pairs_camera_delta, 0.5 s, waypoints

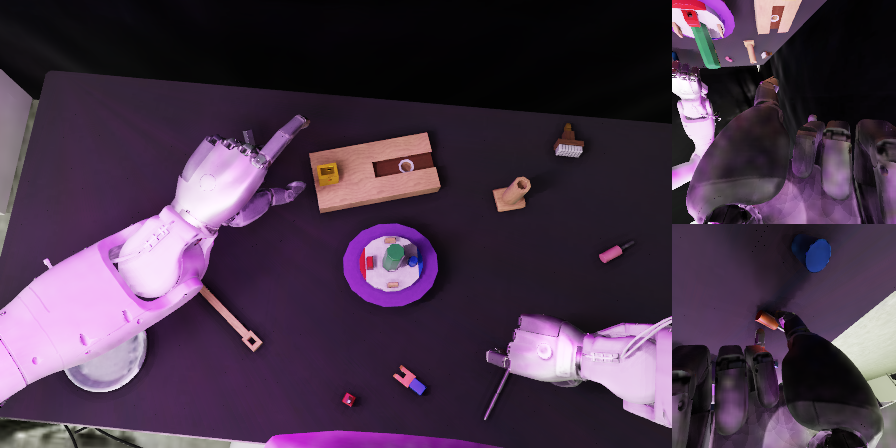R 282 212 909, 3 21 98, 88 46 -12, 29, tips -47 -76 199, -44 -116 199, -24 -78 97, -4 -79 90, 16 -86 80. L -57 -91 776, 60 -38 70, 8 -85 -53, 80, tips -55 57 197, -55 150 197, -24 82 99, -5 83 92, 16 87 82. Camera 953, 0 -26 -97

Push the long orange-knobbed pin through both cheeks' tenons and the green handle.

R: position x=+0 y=+3 z=+8 rotation rx=-0.1 ry=+0.0 rz=+0.0 grip=-11 thumb thumb_x=+1 thumb_y=-3 thumb_z=-1 index index_x=+1 index_y=+3 index_z=-1 | L: position x=+0 y=+0 z=+0 grip=+2 thumb thumb_x=+0 thumb_y=+0 thumb_z=+0 middle middle_x=+0 middle_y=+0 middle_z=+0
